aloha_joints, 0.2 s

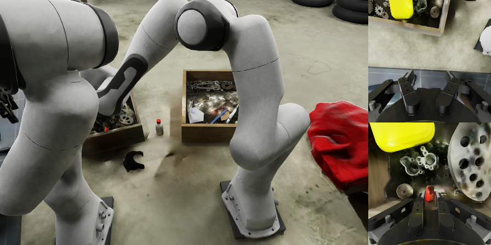R joints 29 31 28 -114 -22 146 15, 348 237 93, 3 9 -100, 19 -98 -8, 20. L joints 69 -36 -32 -154 -21 120 78, 292 503 273, 0 0 -100, -94 -34 -1, 70. Camera -356 -4 794, 70 -10 -71, -14 -99 0
[1.202, -0.633, -0.551, -2.681, -0.363, 2.096, 1.365, 0.82, 0.505, 0.548, 0.481, -1.993, -0.383, 2.552, 0.258, 0.24]

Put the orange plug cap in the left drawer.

[1.202, -0.633, -0.551, -2.681, -0.363, 2.096, 1.365, 0.82, 0.502, 0.540, 0.484, -2.005, -0.381, 2.551, 0.255, 0.00]
